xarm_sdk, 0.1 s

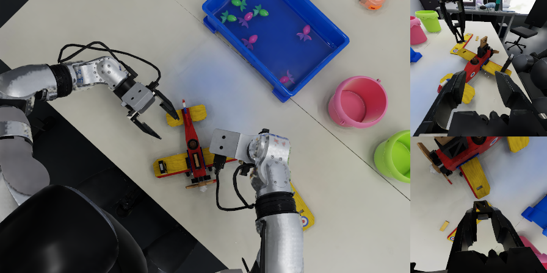R 299 -92 104, -9 15 -99, 88 48 -1, 28. L 234 76 96, -3 -94 -34, -100 2 1, 49. Camera 192 -68 905, 10 8 -99, 65 -76 0
right.set_servo_cartesian([298.5, -91.6, 104.1, -179.6, -9.8, 118.7])
right.set_gripper_position(283)
left.set_servo_cartesian([233.7, 76.3, 96.4, 177.7, -70.2, -89.2])
left.set_gripper_position(501)

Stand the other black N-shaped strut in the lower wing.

right.set_servo_cartesian([292.3, -78.1, 106.9, -180.0, -9.2, 130.8])
right.set_gripper_position(0)
left.set_servo_cartesian([233.8, 76.4, 96.4, 177.9, -70.1, -89.3])
left.set_gripper_position(508)
